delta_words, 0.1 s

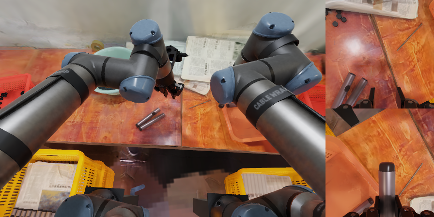R 247 564 345, -4 100 -1, -84 -3 54, 22. L 20 568 354, 22 98 4, 90 -19 -39, 32. Camera 750, -1 89 46, 100 2 0

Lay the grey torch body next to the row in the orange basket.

R right 103 down 5 away 8 cw 33 tipright 3 close 22 L left 84 down 46 near 49 tipaway 2 cw 25 tipleft 9 close 1
